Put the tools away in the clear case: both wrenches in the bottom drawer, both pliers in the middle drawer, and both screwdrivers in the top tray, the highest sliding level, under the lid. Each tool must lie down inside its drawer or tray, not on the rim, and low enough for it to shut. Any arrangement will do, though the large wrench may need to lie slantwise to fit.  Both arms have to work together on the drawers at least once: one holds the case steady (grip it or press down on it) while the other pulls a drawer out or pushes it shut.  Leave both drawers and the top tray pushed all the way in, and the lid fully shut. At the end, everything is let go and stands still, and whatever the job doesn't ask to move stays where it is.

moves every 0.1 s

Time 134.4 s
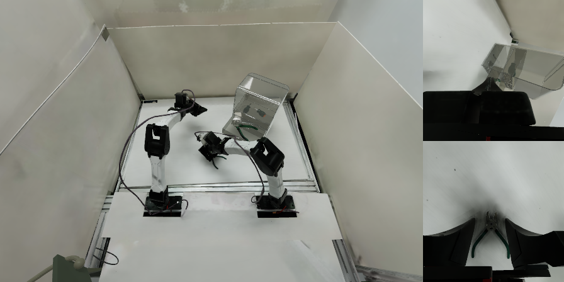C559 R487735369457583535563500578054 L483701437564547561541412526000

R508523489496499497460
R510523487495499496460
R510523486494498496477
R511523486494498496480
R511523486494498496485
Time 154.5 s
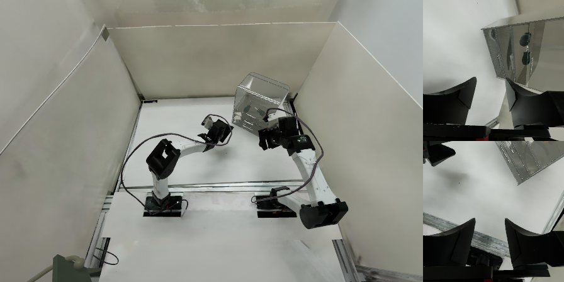C559 R560683361473573563592500539059 L519705396535550579549418531060

L496496495
L496498495
L496498495
L496498495
L497498496
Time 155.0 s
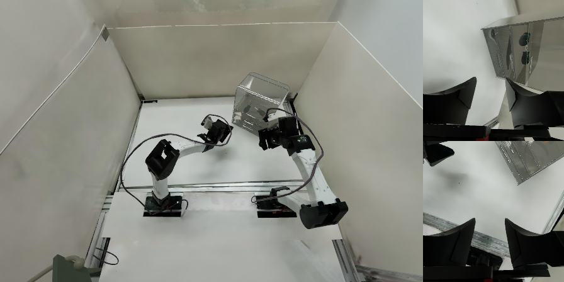C559 R560683361473573563592500539059 L518704395535550579548418531060

L498498498
L498501499
L498504499
L499504499
L498504499
L499503499
L499504499
L499503499
L498503499
L499503499
L499503499
L498503499
L499503499
L499503499
L499503499
L499503499
L499503499
L499503499
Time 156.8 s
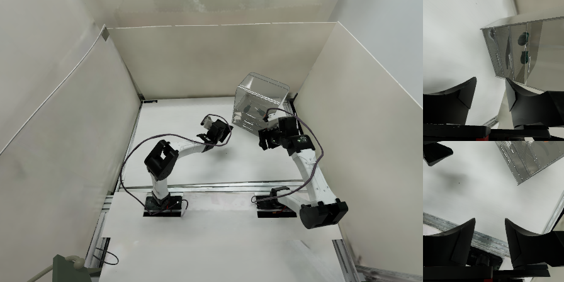C559 R560683361473573563592500539059 L518704395535550579548418531060

L499502499
L499502500
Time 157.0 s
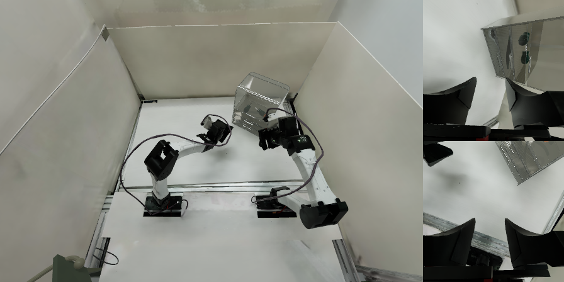C559 R560683361473573563592500539059 L518704395535550579549418531060

done
